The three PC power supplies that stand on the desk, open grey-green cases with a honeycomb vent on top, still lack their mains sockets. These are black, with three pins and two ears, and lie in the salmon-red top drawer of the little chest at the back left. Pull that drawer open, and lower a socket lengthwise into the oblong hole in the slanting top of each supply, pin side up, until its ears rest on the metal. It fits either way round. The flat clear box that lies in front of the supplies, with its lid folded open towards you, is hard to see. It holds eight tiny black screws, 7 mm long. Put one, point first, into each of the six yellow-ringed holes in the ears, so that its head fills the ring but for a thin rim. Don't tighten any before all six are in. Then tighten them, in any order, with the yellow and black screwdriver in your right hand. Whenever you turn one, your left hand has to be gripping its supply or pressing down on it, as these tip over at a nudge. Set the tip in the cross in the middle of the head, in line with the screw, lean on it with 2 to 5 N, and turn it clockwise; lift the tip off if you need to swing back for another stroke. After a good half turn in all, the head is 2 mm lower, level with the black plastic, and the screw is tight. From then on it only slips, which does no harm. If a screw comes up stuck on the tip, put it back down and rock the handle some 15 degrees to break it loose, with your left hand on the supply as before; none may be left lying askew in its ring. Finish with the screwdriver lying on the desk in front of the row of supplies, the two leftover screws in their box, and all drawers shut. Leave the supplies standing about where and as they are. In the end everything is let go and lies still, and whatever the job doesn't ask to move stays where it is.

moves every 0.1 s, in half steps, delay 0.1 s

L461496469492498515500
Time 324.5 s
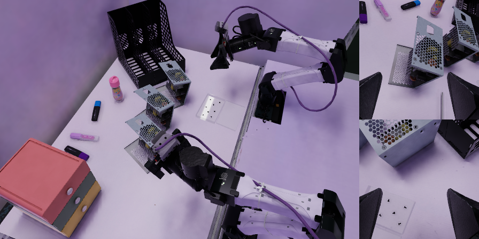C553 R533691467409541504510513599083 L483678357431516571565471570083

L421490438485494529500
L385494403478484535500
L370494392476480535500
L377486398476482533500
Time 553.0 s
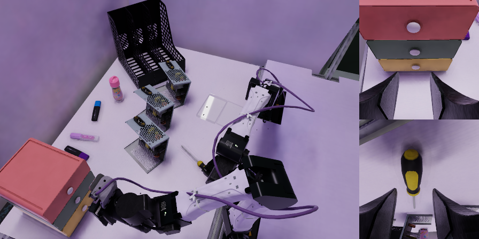C553 R530728359493599512425503433045 L439686318411518541542500591038

R498492499
R498492499
R498492499
R502506506
R505520511498498501500
R507520512
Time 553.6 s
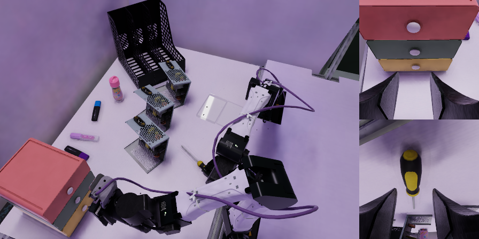C553 R530729360493599512425503433045 L439686318411518541542500591038

R501520504
R495518491495498503500
R495520491495498503500
R497520495
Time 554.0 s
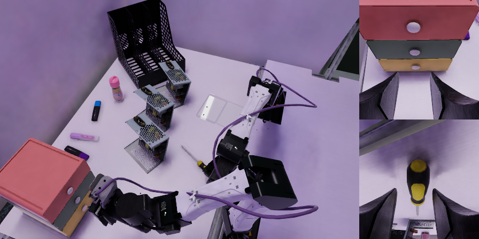C553 R531733361493599511425502433045 L439686318411518541542500591038

R498514499
R497510497
R497512497
R500516500
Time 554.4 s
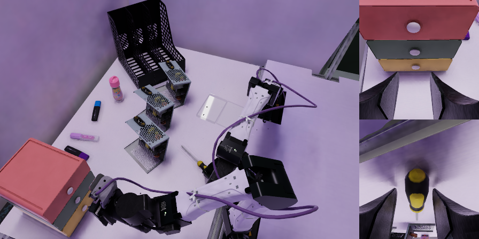C553 R531735361493599511425502433045 L439686318411518541542500591038

R501518502
R501514502
R501510502
R501510504
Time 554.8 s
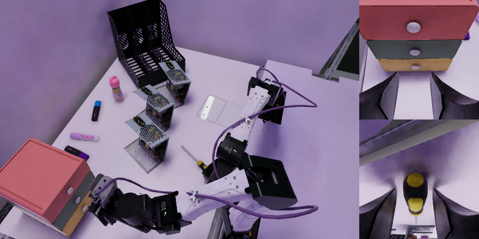C553 R531736361492599510425501433045 L439686318411518541542500591038

R501510504
R501510504
R501510504
R501510504
R501510502
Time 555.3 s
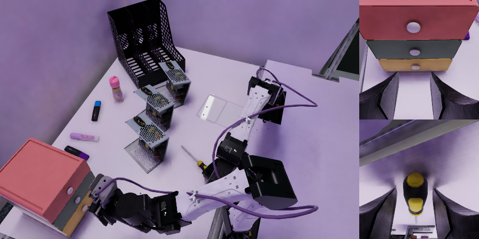C553 R531736361492599510426501433045 L439686318411518541542500591038

R501510502
R501510502
R501510502
R501510502
R502510501
R501510502
R501510502
R501508502
R502508501
R502508501
R501508502502500499460
R501508502502500499460
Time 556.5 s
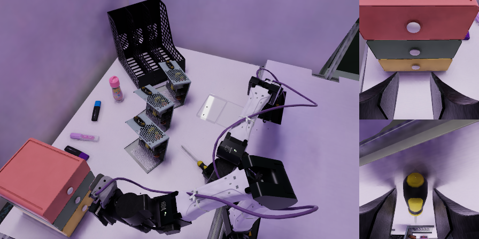C553 R530736360492599510426500433040 L439686318411518541542500591038

R503508503503500497465
R506508507503502497475
R506508507503502497475
R505508505503500497475
R506508507
R506508507
R506508507
R506508507
R506508507
R506508507
R506508507
R506508507
R511454524505510495490
R518400543506520490490
R501370566488542495490
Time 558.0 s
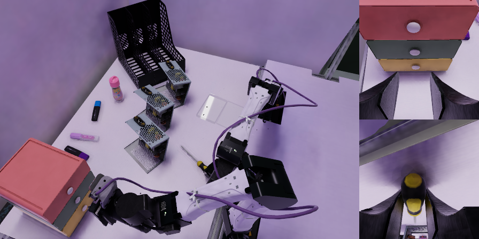C553 R531736361493599511426502433026 L439686318411518541542500591038

R479346582469564502490
R468340612458580507490
R464330628454586512490
R470336620448584516490
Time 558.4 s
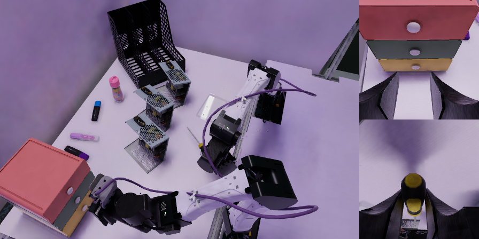C553 R527720378497600504409499459026 L439686318411518541542500591038

R480352611448580516490
R486368601446578516490
R487376597445576517490
R483376592441572520490
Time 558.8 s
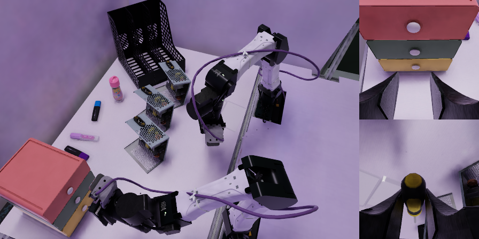C553 R524703398489599487401489498026 L439686318411518541542500591038

R480374588440572524490
R479372582437568527490
R480374578434564530490
R479374574431560535490
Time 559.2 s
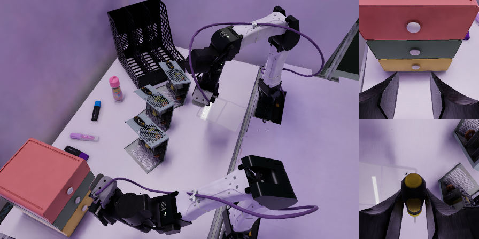C553 R522691413475593473407484532026 L439686318411518541542500591038

R474372573430558540490
R471366568429552544490
R466360565426548549490
R462356566426542555490
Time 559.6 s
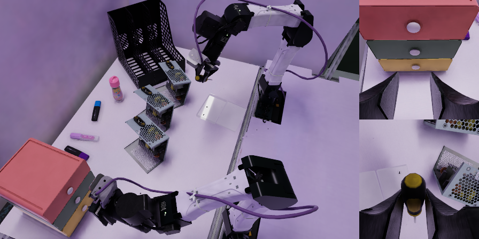C553 R519678430451578461425485564026 L439686318411518541542500591038

R460350567427536561490
R455340570430528571490
R451328573433520580490
R450330584440512585490
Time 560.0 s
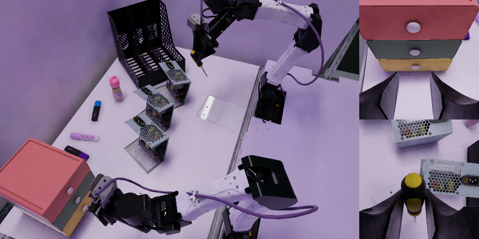C553 R513666446426553458448495585026 L439686318411518541542500591038

R452332592449504586490
R453352585464496580490
R456372576476492571490
R458402559486488556490
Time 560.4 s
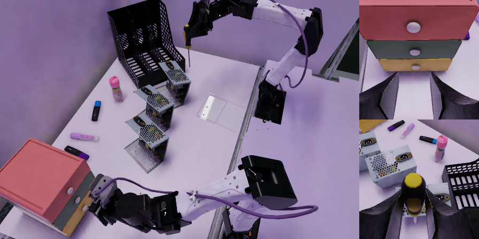C553 R505654465409517461461504592026 L439686318411518541542500591038

R461424548493488543490
R473430536499490535490
R479434529503492532490
R484438525506494529490
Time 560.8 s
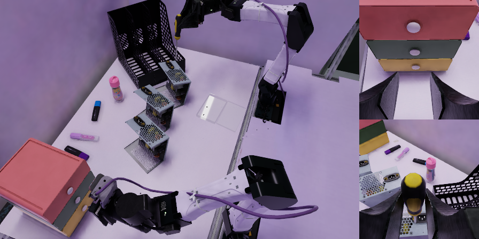C553 R497651475409501458459507591026 L439686318411518541542500591038

R483440523508494529490
R484454519509496525490
R487466512508498523490
R492474502507500517490
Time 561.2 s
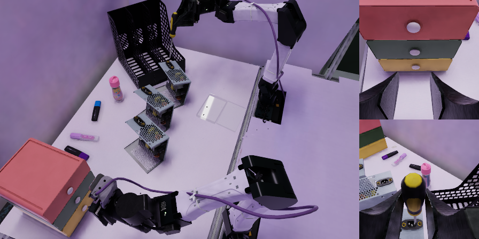C553 R493653481410495457456506590026 L439686318411518541542500591038

R498484494506500513490
R502482493503500510490
R503478495503500510490
R503466495503500510490
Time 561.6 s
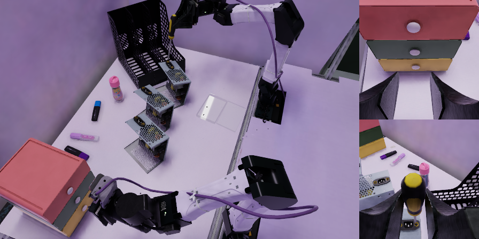C553 R492655481410495456456505590026 L439686318411518541542500591038

R503464495505500511490
R505464495505500509490
R505464495505500509490
R505466495505500509490
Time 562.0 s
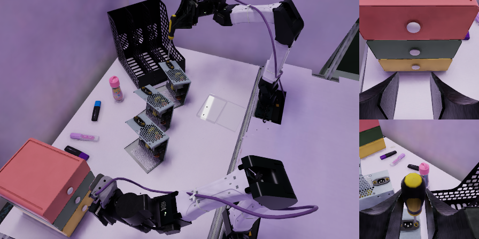C553 R492655481410494456456505590026 L439686318411518541542500591038

R505466495505500509490
R505468495504500507490
R503472495504500507490
R503476497503500505490
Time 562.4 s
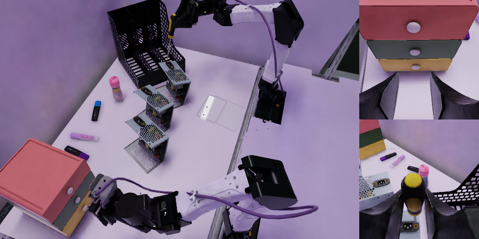C553 R492654481410493456456504590026 L439686318411518541542500591038

R503476497503500505490
R503482497
R501490498
hold
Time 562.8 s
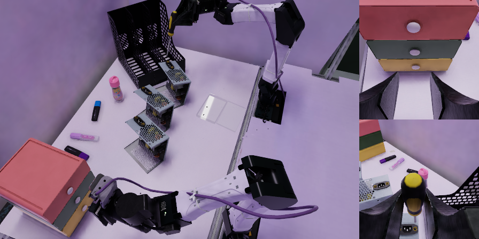C553 R493651480411491456456501590026 L439686318411518541542500591038

R498506501
R496506501
R498506501
R498506501
R496506501
R498506501
R498506501
R499506502
R499506502
R499506502
R499506502 L519500555500516500494
R499506502 L538500610498532501494
R499506502 L555496657498544501488
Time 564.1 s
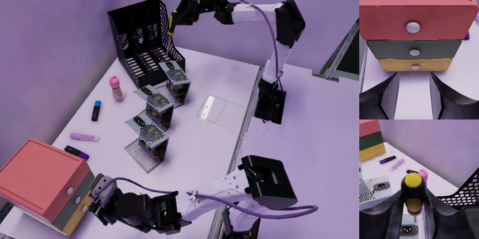C553 R493650480411491456456501590026 L440686323413518545546500589033

R499506502 L567494679499550502488
R499506502 L569496672497548503488
R499506502 L567502666496548501488
R498506501 L565504665496546501489
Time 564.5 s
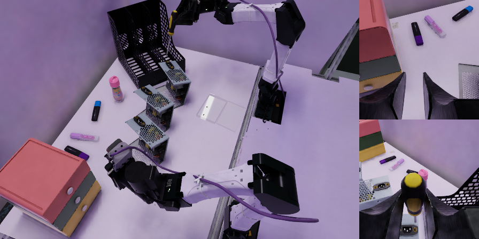C553 R493650480411491456456501590026 L450684353429516568569502572018

R498506501 L563502663497546503490
R498504501 L556500663497546503493
L549492665498546507495
L549484667500548508500
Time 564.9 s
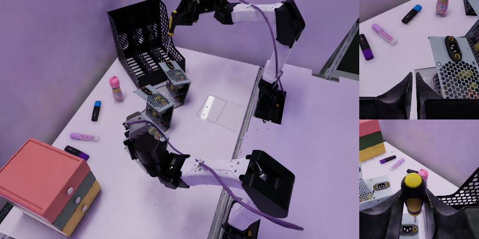C553 R493651480411491456456501590026 L460686376448519583585501553003

L552482668501548510500
L556482669502550508500
L560484670502552508500
L563486672502554506500
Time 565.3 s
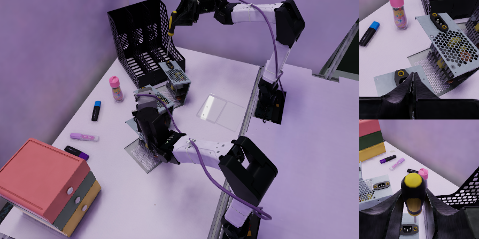C553 R493651480411492456456502590026 L470686406473519595596502527000

L566494669499556504500
L567500666499554502500
L570506661496554501500
L564508644496548499500
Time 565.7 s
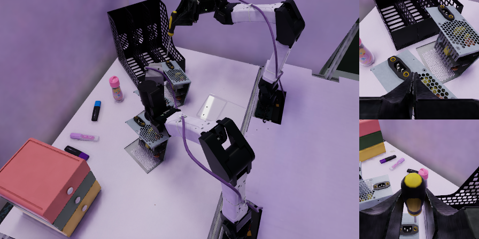C553 R493651480411492456456502590026 L479684433499517599600504501000

L557506628496544499500
L545506600496534499500
L538508581496530499500
L533512562496524499500
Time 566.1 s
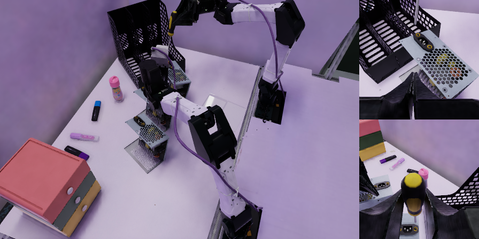C553 R493651480411492456456502590026 L485683451515516598599505484000

L529514552495520497500
L528524542493516496500
L524528537490516494500
L523538525486512493500
